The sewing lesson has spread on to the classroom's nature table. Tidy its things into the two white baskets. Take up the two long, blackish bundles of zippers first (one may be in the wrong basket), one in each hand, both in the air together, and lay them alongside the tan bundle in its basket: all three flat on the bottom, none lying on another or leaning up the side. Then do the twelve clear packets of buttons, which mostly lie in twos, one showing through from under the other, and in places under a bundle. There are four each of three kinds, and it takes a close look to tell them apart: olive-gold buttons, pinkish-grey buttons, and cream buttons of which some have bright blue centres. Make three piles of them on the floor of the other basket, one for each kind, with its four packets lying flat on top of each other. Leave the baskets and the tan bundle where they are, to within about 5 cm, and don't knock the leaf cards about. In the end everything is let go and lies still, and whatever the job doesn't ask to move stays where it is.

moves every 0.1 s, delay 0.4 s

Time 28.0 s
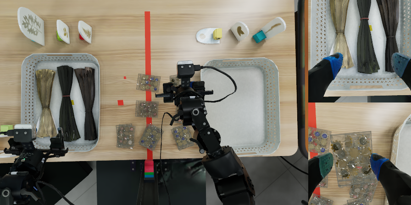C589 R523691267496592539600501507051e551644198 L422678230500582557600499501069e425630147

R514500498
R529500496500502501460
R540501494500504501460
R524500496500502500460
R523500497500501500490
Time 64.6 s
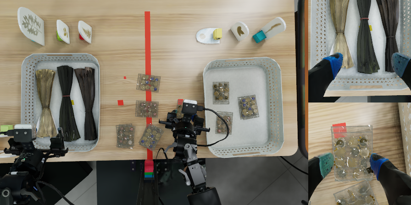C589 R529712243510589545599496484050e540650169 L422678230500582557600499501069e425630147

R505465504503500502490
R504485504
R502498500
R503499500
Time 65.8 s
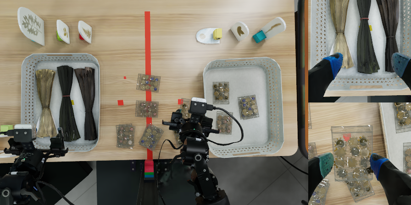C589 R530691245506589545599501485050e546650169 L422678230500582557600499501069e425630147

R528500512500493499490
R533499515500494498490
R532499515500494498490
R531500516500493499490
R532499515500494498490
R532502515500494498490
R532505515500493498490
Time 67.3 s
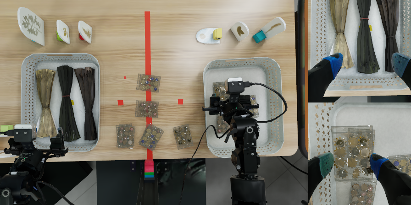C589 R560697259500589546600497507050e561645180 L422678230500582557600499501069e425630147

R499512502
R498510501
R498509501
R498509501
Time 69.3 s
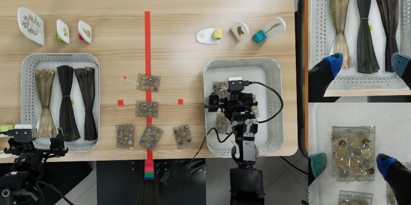C589 R564708261500589546600497507068e560645184 L422678230500582557600499501069e425630147

R489448490503499499500
R478457475503499499500
R470480464500497500500
R472490469
R474496470500498500500
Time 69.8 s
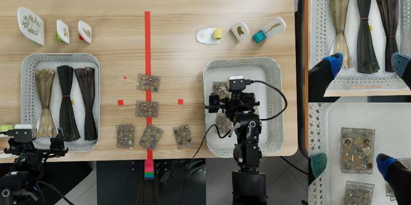C589 R562698260499589545600498507068e561645181 L422678230500582557600499501069e425630147

R482498480
R481500479
R479499475501499500500
R472501469
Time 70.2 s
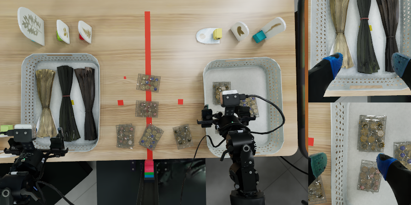C589 R553690249498588547599497510068e562644170 L422678230500582557600499501069e425630147

R482501478
R481500480500499501500
R478499476
R471500469499498502500
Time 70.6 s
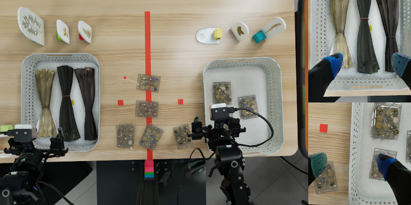C589 R545689240497588547599497511068e560644162 L422678230500582557600499501069e425630147

R480500479
R484505482
R485510482501499500500
R484511480
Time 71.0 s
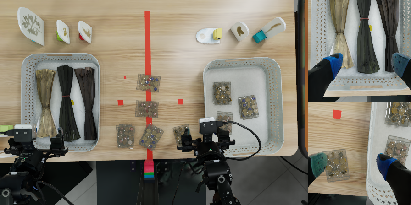C589 R539690232497588548599497512068e557642155 L422678230500582557600499501069e425630147

R493514488
R498516494
R500517495
R499513496
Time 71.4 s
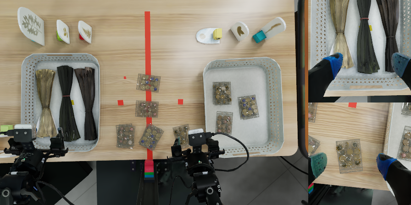C589 R530691224494587549599498515068e555639148 L422678230500582557600499501069e425630147

R499510497
R499509498
R500508499
R500508499
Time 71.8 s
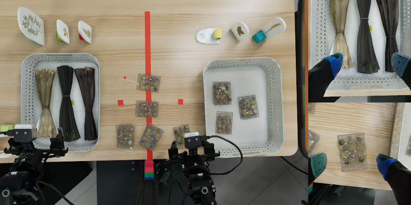C589 R529697222494588548599498515068e554639147 L422678230500582557600499501069e425630147

R500508499
R500505499
R500502500
hold
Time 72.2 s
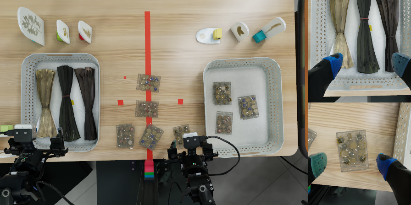C589 R529700221495588548599498515068e553639147 L422678230500582557600499501069e425630147

hold
hold
hold
R499515498
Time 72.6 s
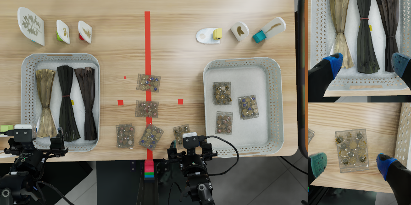C589 R529702221495588548599498515068e552640147 L422678230500582557600499501069e425630147

R498530497500499498500
R499530495
R499517497
R501508500
R500503501500500500460
R500501500500500500460
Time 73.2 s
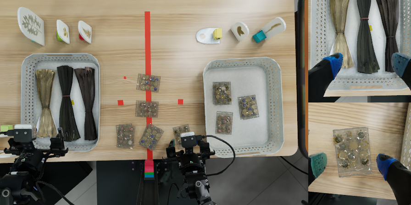C589 R528709220495588548599497515068e551641148 L422678230500582557600499501069e425630147

R500500501500500500460
R500500500500500500460
R500500500500500500460
R500500500500500500460
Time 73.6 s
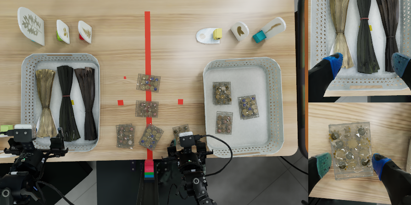C589 R528712220496588548599496516053e550642149 L422678230500582557600499501069e425630147

R500479500
R500457500500500501490
R501443503502500503490
R501443501501500503490
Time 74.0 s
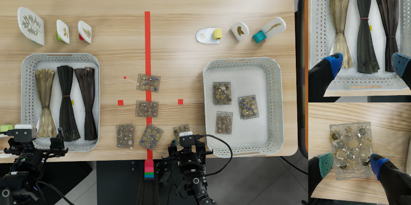C589 R528712220496588548599496516051e551642149 L422678230500582557600499501069e425630147

R503465501
R501486502
R503499499
R503500499
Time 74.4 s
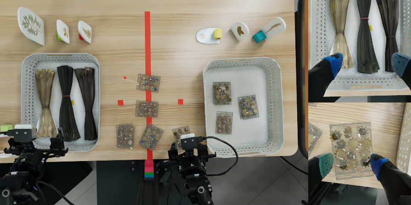C589 R527697220493588546599500516051e553639147 L422678230500582557600499501069e425630147

R503500499
R503500499
hold
hold
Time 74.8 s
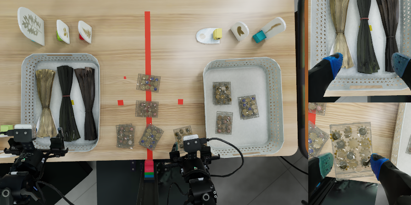C589 R527691221491588548599501516051e554638146 L422678230500582557600499501069e425630147

hold
hold
R510500511500502500490
R521500521500504499490
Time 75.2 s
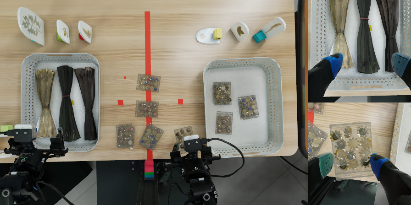C589 R528691220492588547599500516051e555638146 L422678230500582557600499501069e425630147

R526499529502504498490
R526499528501504498490
R527500528501504499490
R526499528501504499490
R527500527500505498490
R526500528501505498490
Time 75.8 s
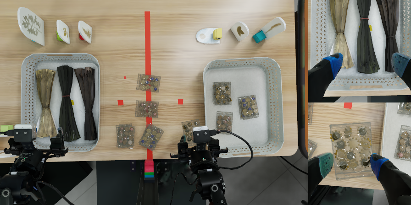C589 R534691227495588547599500511051e556640151 L422678230500582557600499501069e425630147

R525500527501504499490
R525501527500504499490
R528501528500504499490
R526501527501504499490
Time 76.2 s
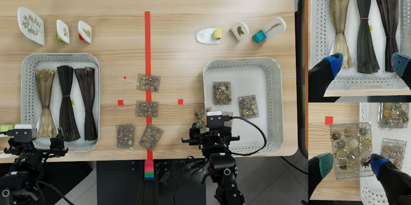C589 R544691238499588547600499505051e558643159 L422678230500582557600499501069e425630147

R525509525500503499490
R521515523500502499490
R519516519
R510509511
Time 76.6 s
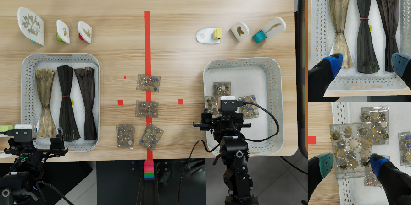C589 R553691248502588547600498500050e559645168 L422678230500582557600499501069e425630147

R506510507
R504513507
R504515506
R502512505
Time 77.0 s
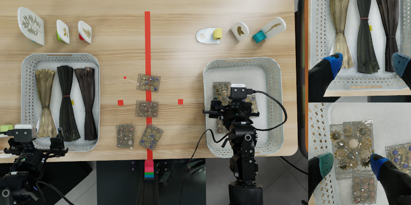C589 R561696256505588547600497496050e560646175 L422678230500582557600499501069e425630147

R500509504
R499508504
R499507504
R499507504
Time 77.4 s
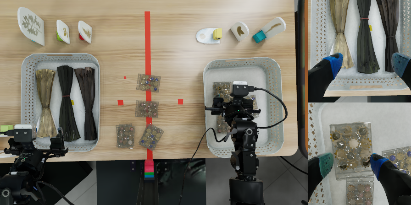C589 R564700258505588548600496496050e560646178 L422678230500582557600499501069e425630147

R498507503
R497506503
R497503502500500501520
R496501502500500501520
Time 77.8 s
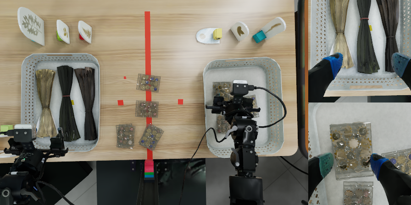C589 R565703259505588547600496496050e559646180 L422678230500582557600499501070e425630147

R497500502501500500517
R497500502
R497501502
R498501501
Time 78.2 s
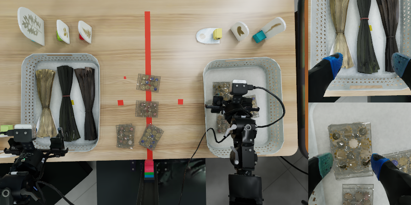C589 R565705259505588547600496496059e559646180 L422678230500582557600499501070e425630147

hold
hold
hold
hold
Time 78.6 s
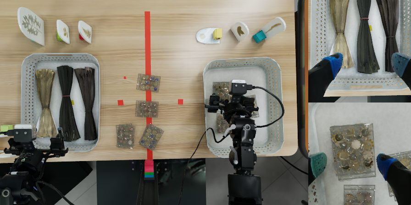C589 R564705259505588548600497496069e559646180 L422678230500582557600499501070e425630147

hold
R500478500
R500455500
R488458497500500500500
R478475489498501500500
R476493485496500502500
R473498485496500502500
R472499484495501501500
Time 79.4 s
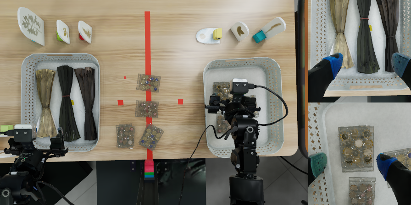C589 R563698259504589546600497497069e560646179 L422678230500582557600499501070e425630147

R464500481495500503500
R465500481495500503506
R465500481494501502506
R465500481494501502500
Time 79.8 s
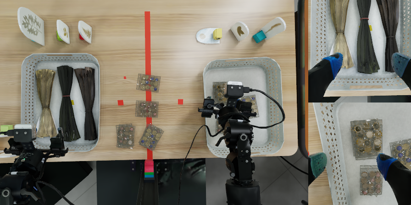C589 R555691254505590542600497493069e558647177 L422678230500582557600499501070e425630147

R464500481495501503500
R465501480495501503500
R465501480495500503500
R465504481495500502505
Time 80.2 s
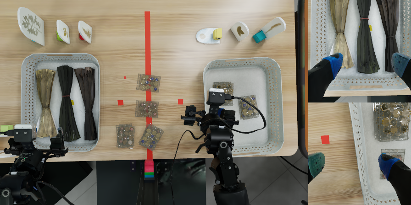C589 R542692247504594535600499492074e553648175 L422678230500582557600499501070e425630147

R465507481495501502505
R466509480495500502500
R468512480496500502500
R469515480496500502500e476500487
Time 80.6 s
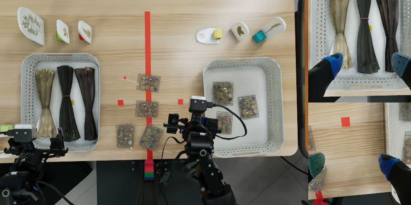C589 R530692240502596529600501490074e548650173 L422678230500582557600499501070e425630147

R471515481496500501500e476499488
R480510485497500501500
R485508488498500501500
R487508490
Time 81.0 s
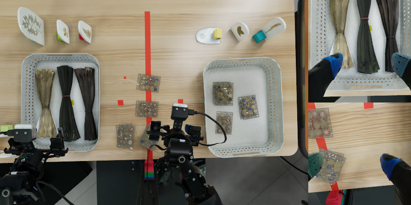C589 R516695233501597525599502489079e541650171 L422678230500582557600499501070e425630147

R485508489497500501500
R488507490
R491506492
R492505493
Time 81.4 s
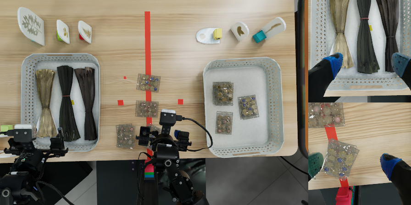C589 R509698229500597523599503489079e535650168 L422678230500582557600499501070e425630147

R493504493
R494504494498501500500
R494505493
R494504494
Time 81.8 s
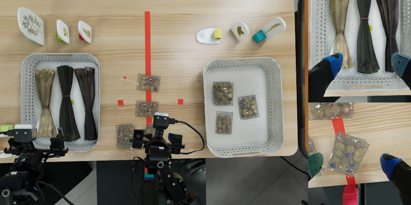C589 R504701226499598521599503489079e532650167 L422678230500582557600499501070e425630147

R496502496
R499502497
R501501497
R501501497
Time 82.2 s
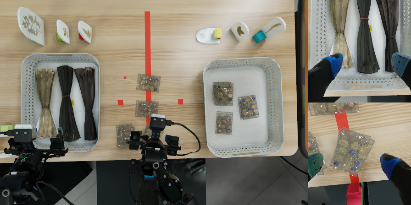C589 R501702224499598520599503488079e531650166 L422678230500582557600499501070e425630147

R501501498
R501501498
hold
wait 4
R501512503501501500500
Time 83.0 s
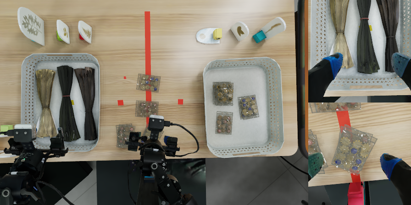C589 R501702223499598520599503488079e530650166 L422678230500582557600499501070e425630147

R503523506502501499500
R504521502
R501511501
R499502503501500501460
R499500503501500501460
R500499503500500500460
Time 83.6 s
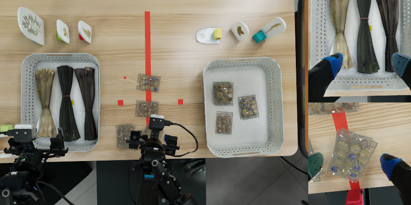C589 R502708224501598521599502487079e530650166 L422678230500582557600499501070e425630147

R500500502500500500460
R500499502500500500460
R500500501500500500460
hold
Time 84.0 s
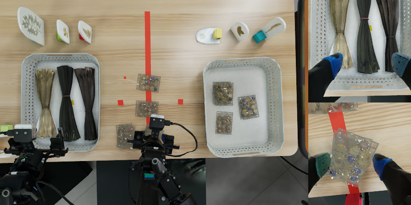C589 R502709224500598521599502487057e530650166 L422678230500582557600499501070e425630147

R507481503501500499490
R514463504502500499490
R526452510506500498490
R533452510506500498490
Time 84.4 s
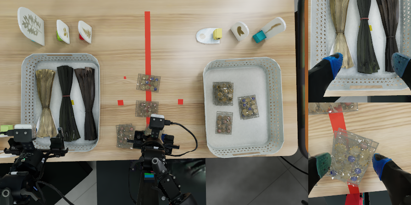C589 R502709224500598521599502487057e530650166 L422678230500582557600499501070e425630147

R522471506504500498490e506499495
R508489504e496499495
R498500498
R499500498500500501460
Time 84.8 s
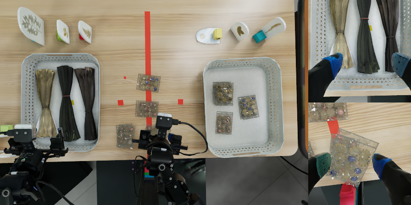C589 R507698226502597522599501487057e533650166 L422678230500582557600499501070e425630147

R499500498500500501460
R500501498499500500460
hold
hold
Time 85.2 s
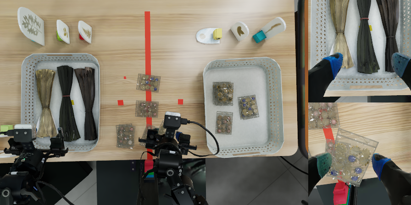C589 R513691228504596527599500487055e535650165 L422678230500582557600499501070e425630147

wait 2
R514496504500496500490
R528492507500491501490
R531490510501493499490
R532493512501493499490
R532497511500490500490
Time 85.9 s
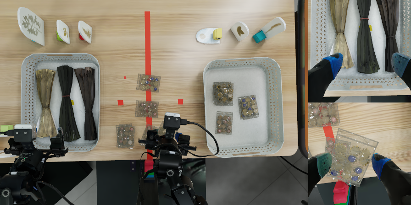C589 R512691228503597526599500487055e535650165 L422678230500582557600499501070e425630147

R542498513501489498490
R528498510501493499490
R528499509501494499490e527493507
R531500509499490500490e534490508
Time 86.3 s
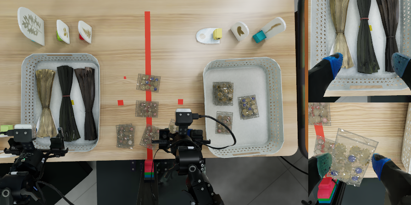C589 R522689230497597523600503502055e544650167 L422678230500582557600499501070e425630147

R542500512499489497490
R529499510501494498490
R527502508500495499490
R530504508499492500490e528484507
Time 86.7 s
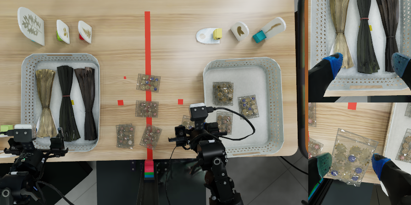C589 R533689234492597523599504515055e554648170 L422678230500582557600499501070e425630147

R541505511500492498490e532480510
R530503508500495498490
R526507506499496499490
R530509509500495500490
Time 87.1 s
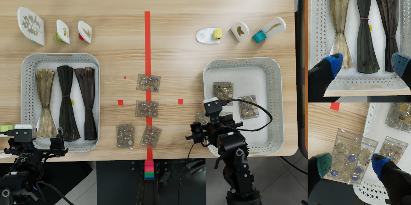C589 R544689238490597521596504527055e562644172 L422678230500582557600499501070e425630147

R539511510499495499490
R527506507e512489509
R526506507500498499490e511490510
R530509508500495499490
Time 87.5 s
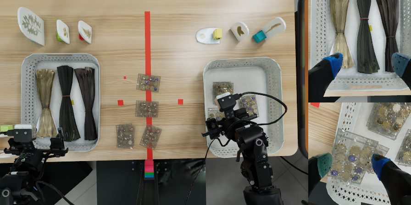C589 R555692241488597521593504536054e570639175 L422678230500582557600499501070e425630147

R538512508498495499490
R526507506
R523507506499498499490
R523508506500496500490e507490515
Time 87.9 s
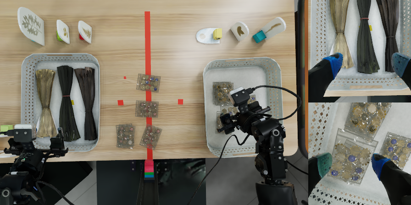C589 R566695245487597520591504541054e574636179 L422678230500582557600499501070e425630147

R526508505500498499490e508488516
R523506503499498498490
R517505503
R512503503500499500490
